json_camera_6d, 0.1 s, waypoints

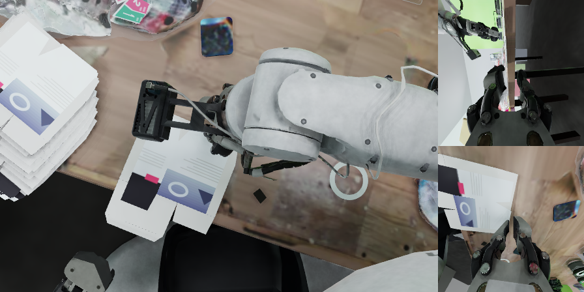R -11 -32 824, -34 3 94, 17 -98 9, 8. L -165 159 807, 52 -80 31, -18 25 95, 24. Camera 834, 15 -14 -98
{"right": {"position": [-0.011, -0.032, 0.824], "rotation": [-0.926, -0.194, -0.323, 0.172, -0.980, 0.095], "gripper": 0.008}, "left": {"position": [-0.165, 0.159, 0.807], "rotation": [0.837, 0.546, 0.016, -0.183, 0.253, 0.950], "gripper": 0.024}}

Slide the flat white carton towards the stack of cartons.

{"right": {"position": [-0.017, -0.043, 0.834], "rotation": [-0.911, -0.271, -0.310, 0.252, -0.963, 0.101], "gripper": 0.008}, "left": {"position": [-0.165, 0.159, 0.806], "rotation": [0.836, 0.548, 0.017, -0.183, 0.251, 0.951], "gripper": 0.024}}
